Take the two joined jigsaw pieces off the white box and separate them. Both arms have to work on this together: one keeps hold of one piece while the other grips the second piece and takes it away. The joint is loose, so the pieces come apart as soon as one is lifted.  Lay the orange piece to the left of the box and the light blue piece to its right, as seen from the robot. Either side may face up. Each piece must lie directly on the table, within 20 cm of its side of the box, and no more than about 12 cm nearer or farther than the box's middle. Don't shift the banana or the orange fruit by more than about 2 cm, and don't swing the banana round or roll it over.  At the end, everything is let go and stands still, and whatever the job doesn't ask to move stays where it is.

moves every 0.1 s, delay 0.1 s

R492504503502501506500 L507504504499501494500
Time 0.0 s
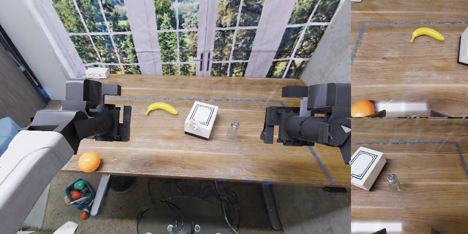C545 R573603330504568573600501494074 L449605334504570571600502493074

R485507505503503512500 L514507508497502488500
R473516505504504520494 L524513513494504480493
R465529502502505527494 L530520517492504473493
R459538500499505531494 L535525518490505469495
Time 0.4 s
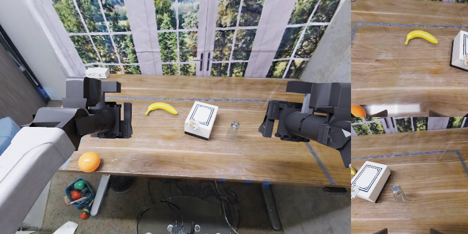C545 R570600335500559581599512491068 L453605337512569571599491491067

R456539500498505533500 L538525515489506467500
R456537500499505534494 L540525513488506466493
R456535499499505534500 L540525512487506465500
R457536498498505534494 L540527510486507465494
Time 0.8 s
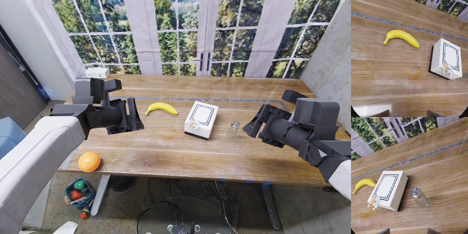C545 R559606340488549586591541490061 L463609346536565567592462487060

R458538497498505534500 L539530507484507465500
R459539498497505534495 L538533505483507465494
R460544498495505534500 L538536502481507465500
R462549500493505534494 L537538499479507465494
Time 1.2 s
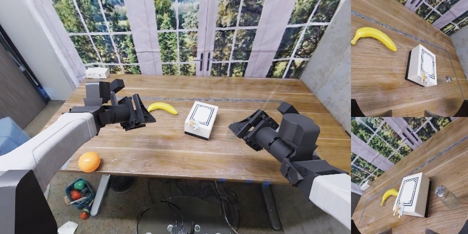C545 R546608343477530592572569495053 L474612355560550562574435481052

R465553501491506533500 L538539498477508465500
R468553503491507532495 L539538497476509465495
R471552505492508532500 L540539497475509466500
R474552510492508531495 L543540495474510467500
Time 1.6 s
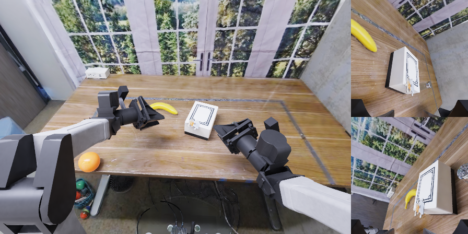C545 R532613348470513594545589502046 L483617363577529556548415479046

R477555514491508530500 L544541495472510467500
R484552520491507526500 L541541495470509471500
R488545525492507523500 L538541497469508475500
R494528526495506518500 L530533499473506482500
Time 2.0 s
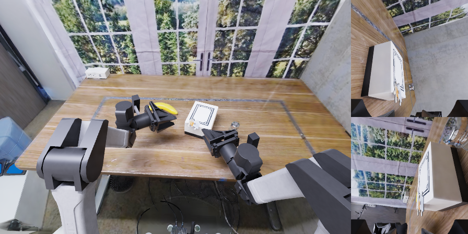C545 R523625354472504596518598501041 L497624366588507547517403481046

R495518521497505514500 L523522503479505486500
R498516512496503510500 L514513503485503491500
R498517507495502506500 L509513502488502494500
R499517502495501503500 L505515499490501497500
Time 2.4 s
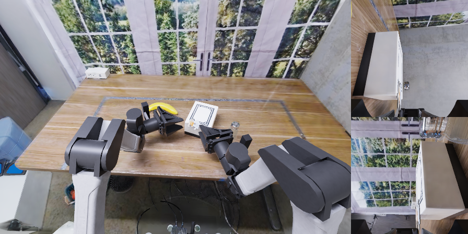C545 R522627361476500597504600501041 L504627368591500542503400494046

R499516500496501502500 L504517498492501498500
R499517499496501501500 L504518498493501499500
R499517499495500500500 L504518497493501500500
R499517498495500500500 L504518497494501500500
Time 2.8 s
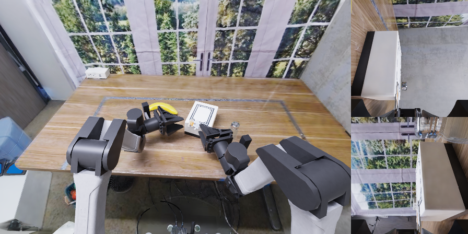C545 R522627362477499597501600501041 L504627368591499542501400497046

R499516498496500500500 L503517497494501500500
R499516498496500500500 L503518497494501500500
R499516498496500500500 L503518497494501500500
R499517498495500500500 L503518498494501500500
R499517498495500500500 L503518498494501500500
R499514498496500500500 L503518498495501500500
R499513498496500500500 L503518497495501501500
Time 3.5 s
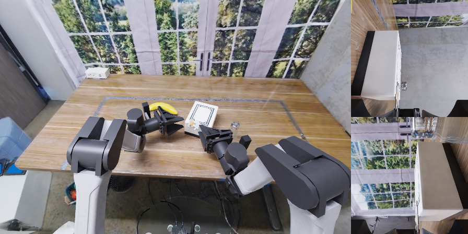C545 R522628362477500597501600500041 L504627368591499542500400497046

R499514498496500499500 L503518497494501501500
R499513498496500499500 L503518497495501501500
R499514498496500499500 L503517497495501500500
R499513498496500499500 L503517497495501500500
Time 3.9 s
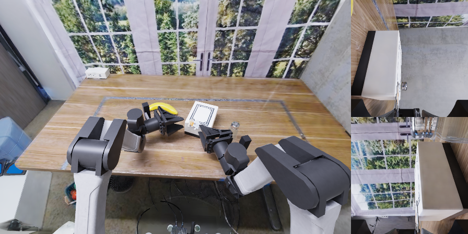C545 R522628362477500597501600500041 L504627368591500542501400498046

R499513498496500499500 L503517497495501501500
R499513498496500499500 L503518497495501501500
R499513498496500499500 L503517498495501501500
R499513499496500499500 L503517497495501500500
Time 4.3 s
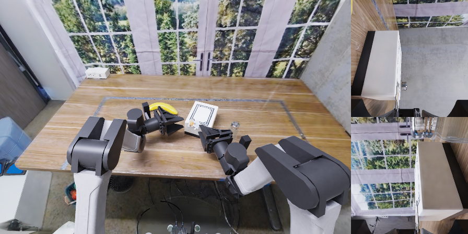C545 R522628362477500597501600500041 L504627368591499542500400497046

R499512499 L503517497495501500500
R500509499 L503518497495501501500
R500506499 L503518497494501501500
R500506499 L503518497494501501500
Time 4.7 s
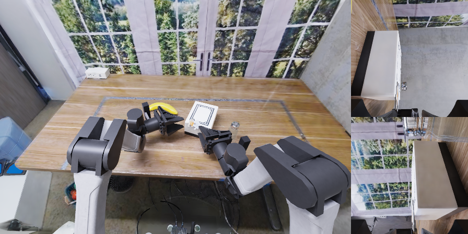C545 R522630362477502597501600498041 L504627368591499542500400497046

R500506499 L503517497495501500500
R500506499 L503517497495501500500
R500506499 L503517497495501500500
R500506499 L503518497495501501500
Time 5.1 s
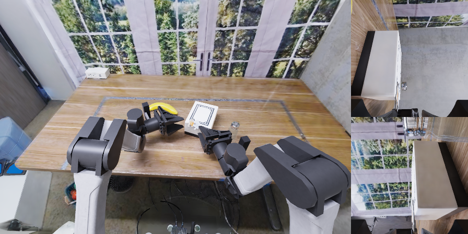C545 R522630362477502597501600498041 L504627368591499542500400497046

R500505499 L503518497495501501500
R500504499 L503518497495501501500
R501502499 L503517497495501500500
R501502499 L503517497494501500500
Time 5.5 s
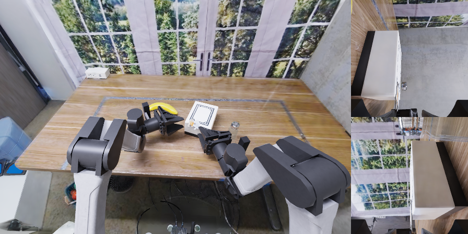C545 R521631362477503597501600497041 L504627368591499542500400497046

R501502499 L503518497495501501500
R501502499 L503518497495501501500
R501502499 L503518497495501501500
L503517497495501500500
L503518497494501500500
L503516498495501501500
L502513498496500500500
L502512498496500500500
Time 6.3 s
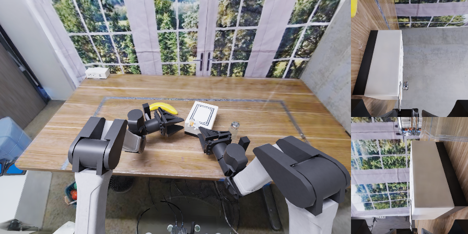C545 R521631362477503597501600497041 L504628368591500542501400499046

L502512498496500500500
L502512497496501500500
L502512497496501500500
R498503504500500500496 L508518498495501501492
R496504508 L514525499493501501492
R495502513 L519525501493501501500
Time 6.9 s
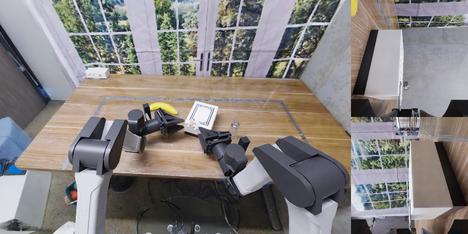C545 R521632362477504597502600496037 L505629368591500541501400499037

R492495518 L519522502494500500500
R492489519504500502500 L516516505496498500500
R493489517504500502500 L512512506497497500500
R494492512 L507511506497497500500
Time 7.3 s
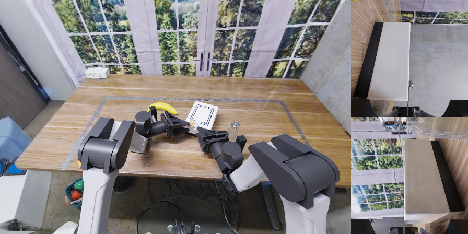C545 R520634365477505597502600495036 L511632367592502539501400502038

R496492509 L503512504496498500500
R496491507 L500508504497498500500
R496490507 L499503504499498500500
R496490507 L499503503
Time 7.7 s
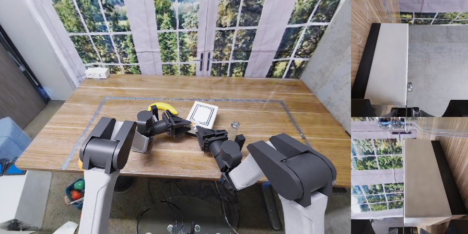C545 R520634366477505597502600495036 L512632368592501540501400501038

R497490506 L499504503
R497490506 L499504503
R497490506 L499504503
R497490506 L499504503
R497490506 L499504503
R497490506 L499504503
R497490506 L499504502
R497492504 L499504502
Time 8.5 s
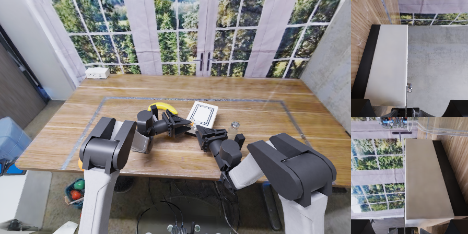C545 R519633367477504597501600496036 L512632369591501541501400501038

R498495502 L499504501
R499498501 L499504500
R499498501 L499504500
R499498501 L499504500
R499498501 L499504500
R499498501 L500504500
L500504500
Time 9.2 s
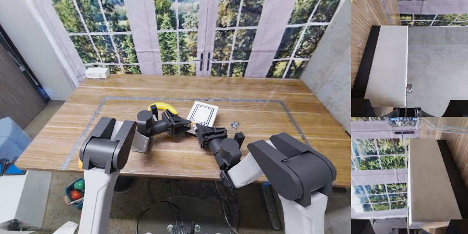C545 R519632368477503597501600497036 L512632369591501541501400501038

L500504500
L500504500
R500499500500500499496 L499505500499500500494
R500499500 L499506500499500500494
R500499500500500500489 L500506500499500500491
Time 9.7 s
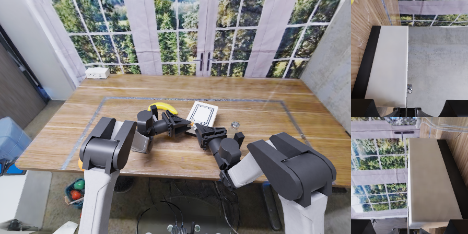C545 R519632368477503597501600497032 L512632369591501541501400501032

R500497500501500500494 L500504499499500500493
R500497500
R500497500
R500497500
